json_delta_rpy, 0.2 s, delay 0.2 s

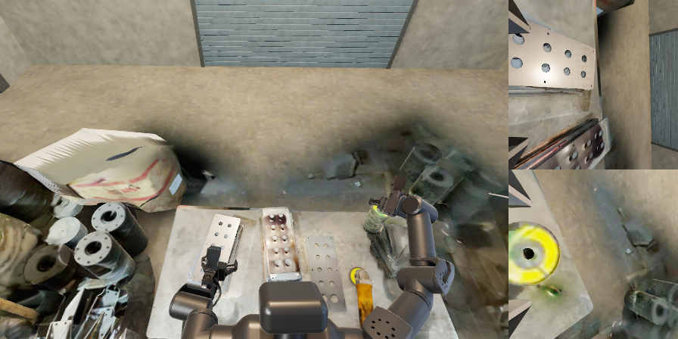R 601 -519 203, 45 -22 -86, -43 -90 0, 99. L 353 223 177, 79 -13 -60, -15 -99 2, 107. Camera -83 76 1264, 65 2 -76, 2 -100 0

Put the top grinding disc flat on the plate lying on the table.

{"right": {"position": {"x": 0.7, "y": -0.8, "z": -8.9}}}
